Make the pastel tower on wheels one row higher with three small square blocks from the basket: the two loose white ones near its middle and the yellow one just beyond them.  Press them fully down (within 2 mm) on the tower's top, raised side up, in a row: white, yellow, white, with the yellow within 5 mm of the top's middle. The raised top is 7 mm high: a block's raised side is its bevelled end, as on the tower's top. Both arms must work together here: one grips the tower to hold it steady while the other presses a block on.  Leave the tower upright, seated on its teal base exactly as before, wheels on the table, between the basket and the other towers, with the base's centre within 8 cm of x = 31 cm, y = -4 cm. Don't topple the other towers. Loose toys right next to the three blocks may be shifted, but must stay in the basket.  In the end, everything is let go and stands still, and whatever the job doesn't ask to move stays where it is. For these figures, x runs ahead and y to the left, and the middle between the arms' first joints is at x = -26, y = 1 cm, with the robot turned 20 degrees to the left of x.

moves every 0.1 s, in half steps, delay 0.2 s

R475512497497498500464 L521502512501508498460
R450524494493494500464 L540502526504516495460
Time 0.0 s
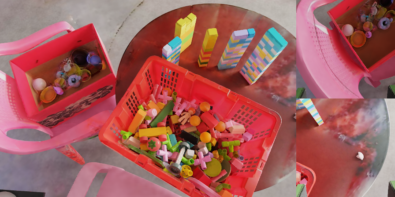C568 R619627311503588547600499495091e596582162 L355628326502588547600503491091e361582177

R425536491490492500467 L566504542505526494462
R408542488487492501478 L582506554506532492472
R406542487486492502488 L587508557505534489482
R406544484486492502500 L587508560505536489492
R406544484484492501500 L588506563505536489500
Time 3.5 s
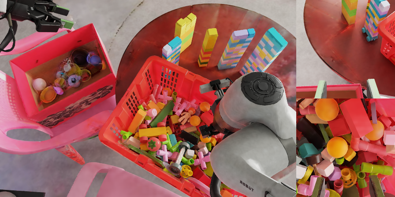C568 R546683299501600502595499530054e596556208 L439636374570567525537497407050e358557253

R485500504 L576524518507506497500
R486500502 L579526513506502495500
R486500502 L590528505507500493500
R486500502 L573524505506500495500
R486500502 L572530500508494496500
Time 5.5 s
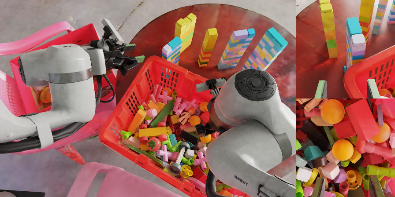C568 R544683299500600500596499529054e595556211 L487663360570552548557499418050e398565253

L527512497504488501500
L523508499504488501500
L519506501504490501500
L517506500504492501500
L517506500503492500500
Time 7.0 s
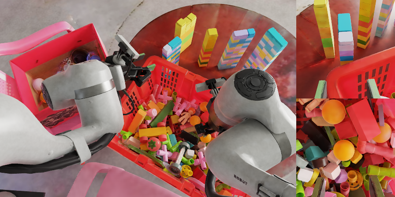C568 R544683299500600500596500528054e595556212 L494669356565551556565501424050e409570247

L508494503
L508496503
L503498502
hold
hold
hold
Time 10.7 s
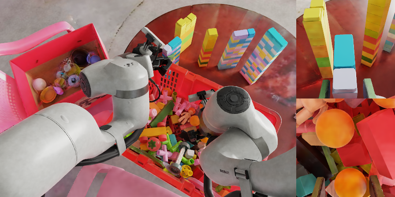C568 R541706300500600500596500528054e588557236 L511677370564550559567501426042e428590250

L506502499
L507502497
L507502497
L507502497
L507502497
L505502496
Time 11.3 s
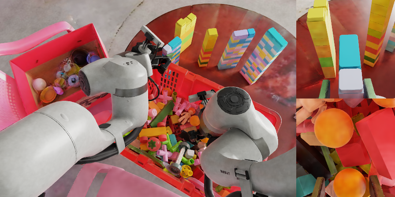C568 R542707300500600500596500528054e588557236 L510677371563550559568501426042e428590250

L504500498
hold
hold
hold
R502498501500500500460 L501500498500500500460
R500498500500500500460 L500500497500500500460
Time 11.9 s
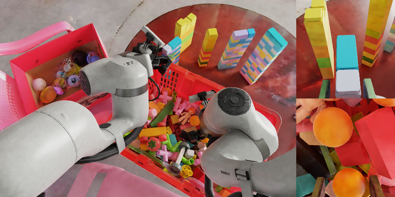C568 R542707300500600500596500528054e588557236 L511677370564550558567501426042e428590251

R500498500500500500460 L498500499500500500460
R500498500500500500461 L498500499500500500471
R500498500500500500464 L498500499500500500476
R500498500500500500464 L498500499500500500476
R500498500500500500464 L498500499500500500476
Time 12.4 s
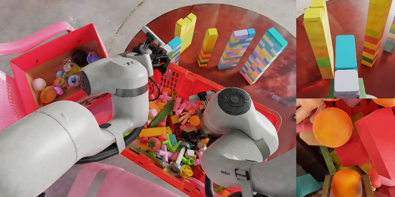C568 R542707300500600500596500528037e588557235 L511677370564550558567501426024e428590251

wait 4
R500486500 L500490500500502500490
R500472500 L503480500500506500490
R500460500 L513478499498518499490
R498450499 L521478498498528499490
R482446502 L530480497498540496490
R463444503 L531480495498546496490
R433460508 L530482492498548496490
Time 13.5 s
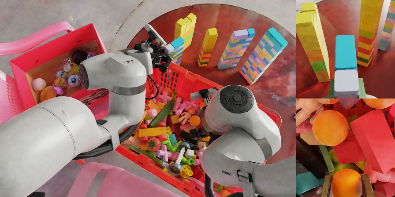C568 R542703301501600501596499527037e589556232 L514677371569551552559502419024e427589253

R413480511 L530482489498546496490
R414496510494498501490 L525480489498538496490
R412516513493500500490 L533480489498540496490
R408532518493500500490 L539480491500544497490
R425548515490500500490 L545482493500550497490
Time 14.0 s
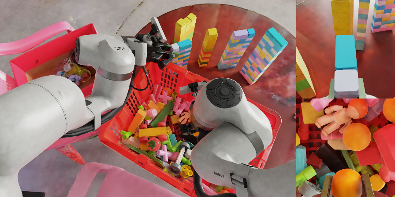C568 R531696304500600504596499529037e588556232 L519677370582551527531500405024e424589262

R443560511490500500490 L544488500501552498490
R464564506492500501490 L548496502501552498490
R475562504494500501490 L552502503500554500490
R482558504 L557504499500554500490
R484556506 L561504497502554501490
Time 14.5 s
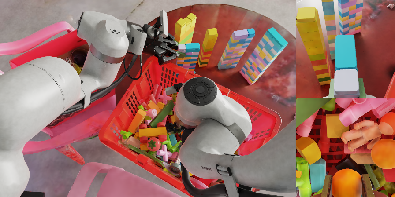C568 R523703306501600502596499529037e585559243 L525674367587550497497500400024e423594271

R485542504 L563506491502550501490
R485530504 L562506486502544501490e499596573
R485520504 L559506483502536501490
R488516503 L545502488502524501490
R490514503 L537502490502518501490
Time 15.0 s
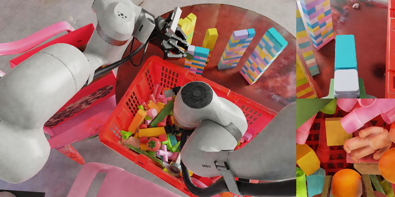C568 R523708306500600501596499529037e584561250 L533675365583550474470499405024e424605281

R490514503 L531502488500516500490
R490514503 L529502487500514500490
R490514503 L528504485500514500490
R490514503 L521502491500510500490
R492514501 L517506493500508500490
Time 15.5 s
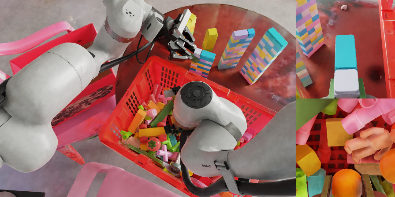C568 R523708306500600501596499529037e583561250 L537676363580550466461499408024e424613286

R494514501 L513508495
R498512499 L511506495
R501512498 L511504495
R504510498 L509504494
R507510497 L509504494
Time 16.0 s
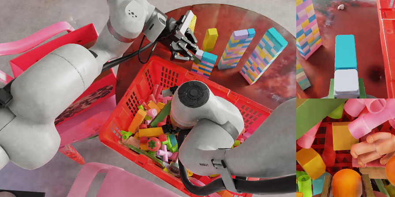C568 R521709307500600501596500529037e583562251 L539678362579550464458500409024e424617288

R507508497 L509504494
R508508496 L509504494
R508508496 L509504494
R508508496 L509504494
R508508496 L509504494
R508508496 L506504495
R508508496 L505504496
R508508496 L502504497
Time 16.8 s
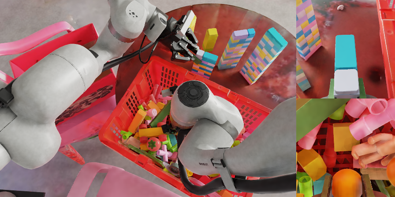C568 R521709307500600501596500529037e583562252 L539678362578550463458500409024e423618289

R508508496 L501504498
R508508496 L500504497
R508508496 L500504497
R508508496 L500504497
R508508496 L500504497
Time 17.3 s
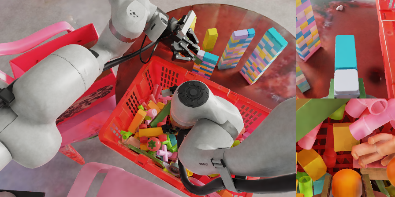C568 R521709307500600501596500529037e582562252 L540678362578550463457500410024e423619289

R508508496 L500504497
R508508496 L500504497
R508508496498500499514 L500504497
R508508496498500499510 L500504497
R508508496498500499510 L500504497
R505506496 L500504497
L500504497
R498494499 L500504497
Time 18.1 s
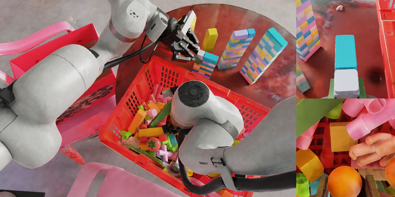C568 R522710306500600500596500529046e582562252 L540678362578550463457500410024e423619289

R497492500 L500504497
R497492500 L500504497
R497492500 L500504497
R497492500 L500504497
R497492500 L500504497
R499468502 L500506497
R499442502 L500510497
R501418498 L500510497
R506400492498500499500 L500510497
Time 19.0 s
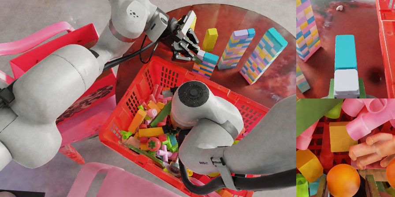C568 R521710307500600500596500529046e583562252 L540678362578550463457500410024e423619289

R516400474495508504500 L500510497
R524406460491516509500 L500510497
R535434441487524515500 L498510499
R544460425484530518500 L498510499
R546484419484532518500 L498510499
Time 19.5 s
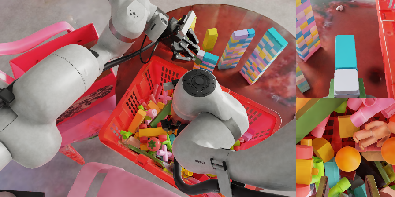C568 R520695304495600497598506520046e586558238 L540678362578550463457500410024e423619289

R542496424487530518500 L498510499
R537498435488524516500 L498510499
R527496455493516513500 L498510499
R523496465495512511500 L498510499
R518496471497512510500 L498510499
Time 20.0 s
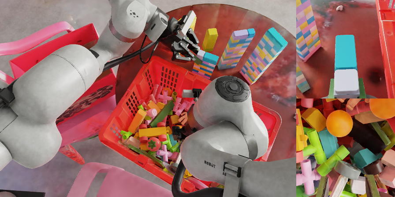C568 R525694294484598490599516502046e589556227 L540678362578550463457500410024e423619289

R517496473497512510500 L498510499
R516496474497510510500 L498510499
R516496474499510509500 L498510499
R515498476499510509500 L498510499
R515498476499510509500 L498510499
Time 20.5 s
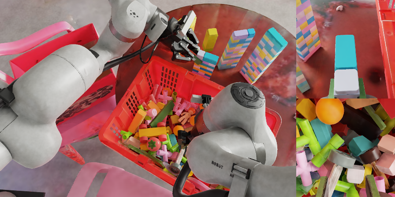C568 R527695289479597488598521493046e591555222 L540678362578550463457500410024e423619289

R513498482500506507500 L498510499
R511496488501504506500 L498510499
R507494493 L498510499
R505494496 L498510499
R505496496 L498510499
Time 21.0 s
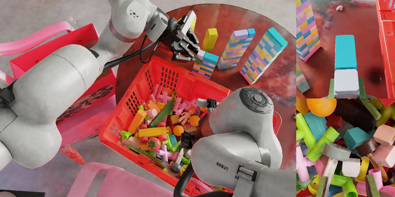C568 R528695286476596487597523489046e592555220 L540678362578550463457500410024e423619289

R505496496 L498510499
R505496496 L498510499
R505496496 L498510499
R505496496 L498510499
R505496496 L498510499
R505496496 L498510499
R504498498 L498510499
L498510499
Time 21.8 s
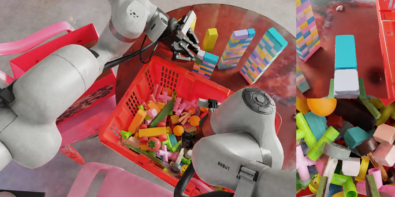C568 R528695286475596488596524488046e592555219 L540678362578550463457500410024e423619289

L498510499
L498510499
L498510499
L498510499
R498510499500500500484 L498510499
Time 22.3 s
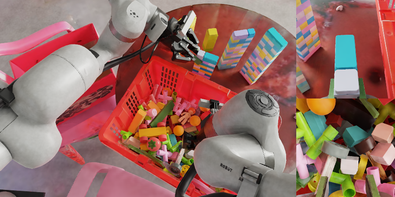C568 R529694286474596489596525488046e593555218 L540678362578550463457500410024e423619289

R498516496500500500484 L498510499
R496522495500500500488 L498510499
R495520496 L498510499
R495522496 L498510499
R494524498 L498510499
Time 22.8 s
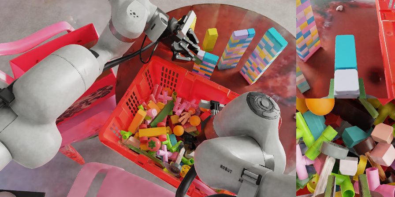C568 R529695285474596489596525488030e593555218 L540678362578550463457500410024e423619289

R492528497498500499500 L498510499
R492528497 L498510499
R492522497 L498510499
R491516499 L498510499
R493512500 L498510499
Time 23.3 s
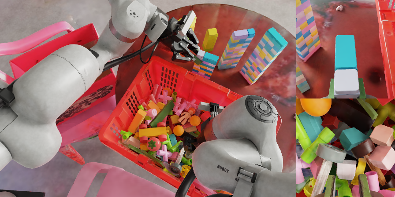C568 R529698285474596490596525488031e592555220 L540678362578550463457500410024e423619289

R493508500 L498510499
R491508499 L498510499
R491508499 L498510499
R491508499 L500510500
R492508501 L498510499
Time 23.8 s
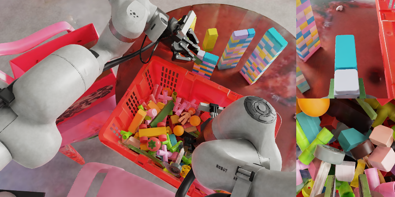C568 R529699285474596490596525488031e591555221 L540678362578550463457499410024e423619289

R492508501 L498510499
R492508501 L498510499
R492506501 L498510499
R492504501 L500510500
R493504503 L500510500
R493504503 L500510500
R493504503 L500510500
R493504503 L500510500
R493504503 L500510500
R493504503 L500510500
R493502503 L500510500
R495500504 L500510500
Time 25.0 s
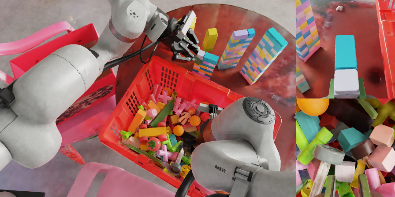C568 R529699284474596489596525488031e591555222 L540678362578550463457499410024e423619289

R498500503 L500510500
L500510500
L500510500
L500510500
L500510500
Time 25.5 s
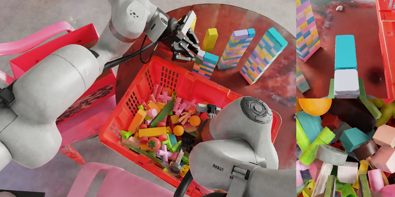C568 R528700285474596489596525488031e590555223 L540678362578550463457499410024e423619289

L500510500
L500510500
L500510500
L500510500
R500502500 L500510500
R500504500 L500510500
R498508499 L500510500
R498510499 L500510500
R498512499 L500510500
R498512499 L500510500
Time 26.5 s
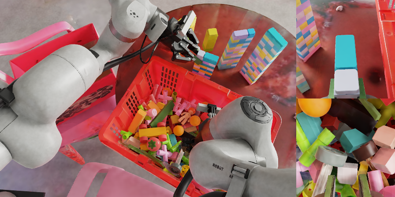C568 R528700285474596489596525488031e590555224 L540678362578550463457499410024e423619289

R498512499 L500510500
R498512499 L500510500
R498512499 L500510500
R498512499 L500510500
R498510499 L500510500
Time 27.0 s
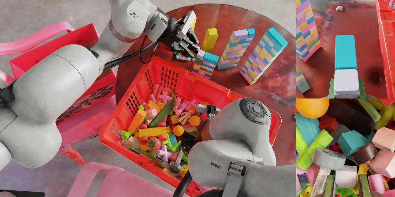C568 R528702285474596489596525488031e589556225 L540678362578550463457499410024e423619289

R498508499 L500510500
R500506497 L500510500
R500504497 L500510500
R500504497 L500510500
R500504497 L500510500
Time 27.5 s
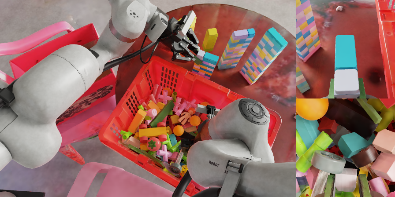C568 R528703285474596489596525488031e589556227 L540678362578550463457499410024e423619289

R500504497 L500510500
R500504497 L500510500
R500504497 L500510500
R500502497 L500510500
R501502496 L500510500
R501502496 L500510500
R501502496 L500510500
R501502496 L500510500
R501502496 L500510500
R501502496 L500510500
R501502496 L500510500
R501502496 L500510500
R501502496 L500510500
R501500496500500497470 L500510500
R501500496500502497470 L500510500
R501502496500502497473 L500510500
R502502494500502497478 L500510500
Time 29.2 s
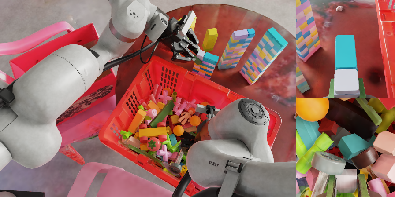C568 R528703285474596489596525488025e588556227 L540678362578550463457499410024e423619289

R502502494500502497478 L500510500
R502502494498502499478 L500510500
R502502494 L500510500
R502502494 L500510500
R502502494 L500510500
R502502494 L500510500
R505496496 L500510500
R507490497 L500510500
R507484500 L500510500
R509478501 L500510500
R513466502 L500510500
R515456503 L500510500
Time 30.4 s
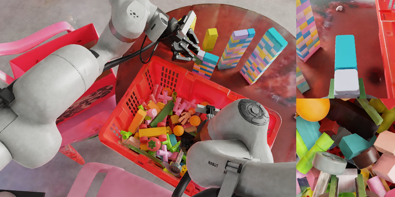C568 R528703285474596490596525488023e589556227 L540678362578550463457499410024e423619289

R517446507 L500510500
R520440510 L500510500
R520450510 L500510500
R520462510 L500510500
R521472508 L500510500
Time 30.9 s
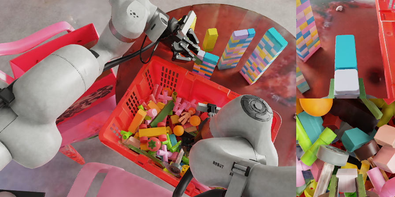C568 R528698285473596488596525487023e591555223 L540678362578550463457499410024e423619289

R520480507 L500510500
R519482508 L500510500
R516482509 L500510500
R516482509 L500510500
R516482509 L500510500
